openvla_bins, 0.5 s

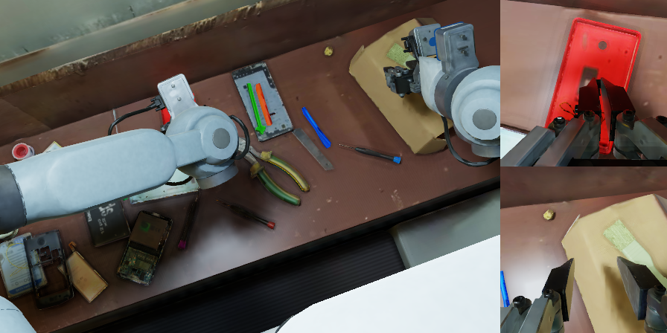R 249 -168 975, -15 -31 94, 96 -26 6, 39. L -122 -83 1050, -20 -16 97, 89 -44 11, 5. Camera 1029, 0 -24 -97

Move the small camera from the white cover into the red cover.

128 128 128 128 128 128 101 131 127 137 128 129 130 6
